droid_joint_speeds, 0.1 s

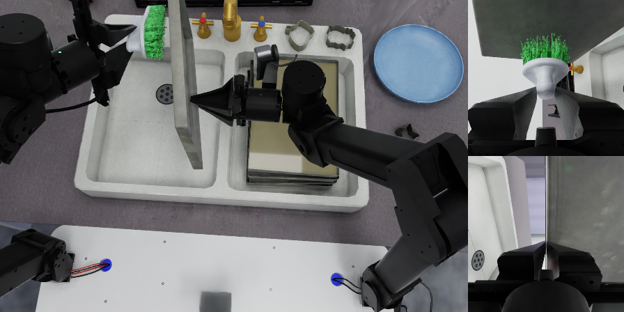R joints 30 102 48 48 -54 85, 288 51 187, 3 100 -5, 2 5 100, 2. L joints -15 64 58 -16 18 -97, 347 153 279, 76 -53 -38, -44 1 -90, 23. Camera -14 -32 816, 31 2 -95, 7 -100 1

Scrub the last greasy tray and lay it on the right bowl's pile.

[0.05, -0.24, 0.20, -1.20, 0.39, -0.58, 1.00, 0.36, 0.00, 0.15, -0.56, 0.25, 1.14, 1.00]
